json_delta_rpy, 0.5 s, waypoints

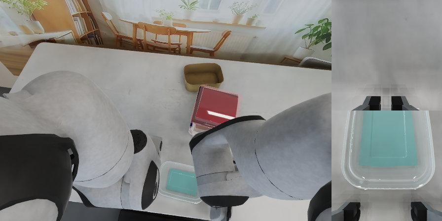R 286 -144 19, 1 23 -97, 100 -7 0, 55. L 300 65 25, -2 -13 -99, 100 -7 -1, 11. Camera 137 2 768, 49 7 -87, 16 -99 1

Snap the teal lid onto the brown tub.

{"right": {"position": {"x": 2.6, "y": 0.8, "z": -7.2}, "rotation": {"roll": 0.2, "pitch": -0.2, "yaw": -0.3}}, "left": {"position": {"x": 4.2, "y": -1.4, "z": -11.9}, "rotation": {"roll": -0.5, "pitch": -0.5, "yaw": -0.5}, "grip": 0.05}}
